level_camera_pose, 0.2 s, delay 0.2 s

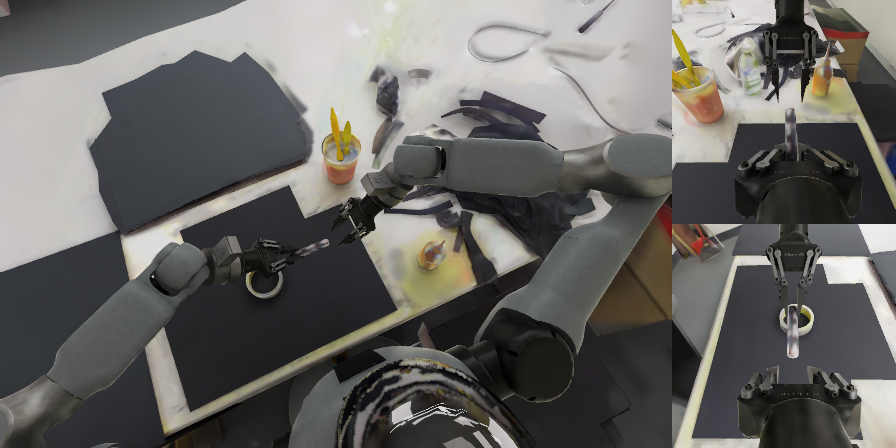R 2 876 303, -55 79 -26, -42 1 91, 41. L -91 881 262, 70 64 31, 41 -1 -91, 18. Camera 1056, 0 93 36, 100 0 0
R501719326445579474458501591041 L477720315570564531541499409018

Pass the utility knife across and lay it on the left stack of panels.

R508716331445579474458500591050 L462721309568564536547499412000
